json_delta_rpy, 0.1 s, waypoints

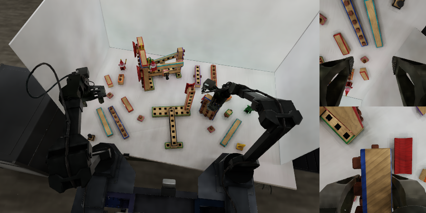R 341 -215 110, 14 22 -97, 80 -60 -2, 43. L 224 356 254, 17 5 -98, -31 95 0, 60. Camera -197 31 996, 50 3 -87, 7 -100 1

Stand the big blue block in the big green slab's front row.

{"right": {"position": {"x": 0.0, "y": 0.0, "z": 25.0}, "rotation": {"roll": 0.6, "pitch": 0.7, "yaw": 0.0}, "grip": 0.00}, "left": {"position": {"x": 17.0, "y": -12.8, "z": 0.0}, "rotation": {"roll": -1.2, "pitch": -0.9, "yaw": 2.1}, "grip": 0.96}}
